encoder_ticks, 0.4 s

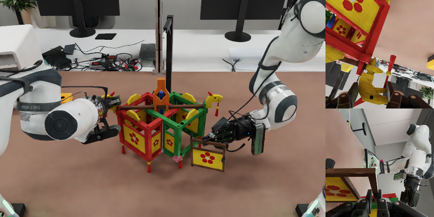R joints 52 19 -28 -154 94 85 106, 200 -151 175, -39 92 -6, 9 10 99, 9. L joints 2 -63 -81 -170 14 180 70, 304 182 259, 88 -14 -45, -2 94 -33, 49. Camera -502 0 817, 81 -1 -59, 0 -100 1
2635,2259,1732,297,3119,3018,3251,9,2076,1331,1124,114,2202,4100,2840,49

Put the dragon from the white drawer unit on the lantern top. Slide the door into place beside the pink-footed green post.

2635,2259,1733,297,3119,3018,3251,0,2086,1324,1105,114,2198,4106,2829,10
